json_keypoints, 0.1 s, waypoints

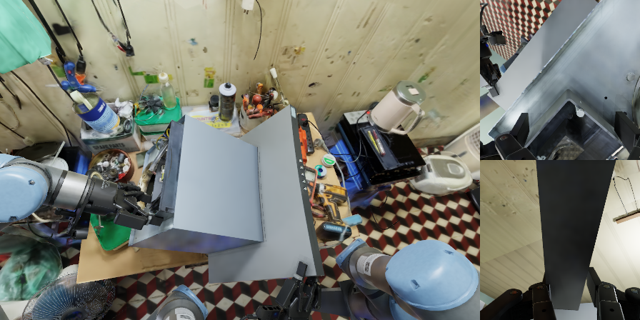R 136 -66 353, 83 -43 35, 19 82 55, 39. L 326 276 365, -18 -80 -57, 78 24 -57, 87. Camera 122 165 979, 46 -16 -87, -17 -98 9
{"right": {"points": [36.0, -14.6, 311.2, 130.7, -89.5, 337.2, 141.6, -41.8, 369.3]}, "left": {"points": [346.9, 372.2, 433.4, 367.9, 288.8, 334.0, 283.7, 263.3, 395.6]}}

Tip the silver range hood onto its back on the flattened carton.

{"right": {"points": [34.8, -14.8, 311.4, 133.6, -73.3, 347.8, 137.2, -56.6, 359.0]}, "left": {"points": [347.4, 372.3, 433.8, 368.6, 288.8, 334.5, 284.4, 263.4, 395.8]}}
